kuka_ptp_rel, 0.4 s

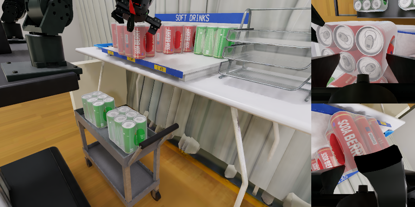R joints 12 96 38 32 -38 9, 378 -63 183, 54 75 -39, -61 67 43, 86. L joints -15 122 106 -63 27 -16, 410 59 195, -3 -48 -88, 0 88 -48, 86. Camera -86 -667 205, 61 65 -45, 73 -68 2

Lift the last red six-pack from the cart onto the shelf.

R: PTP_REL {A1 -1.95, A2 -1.34, A3 0.29, A4 -3.25, A5 3.88, A6 -0.17}
L: PTP_REL {A1 0.93, A2 -0.15, A3 0.10, A4 -1.46, A5 -1.98, A6 0.93}
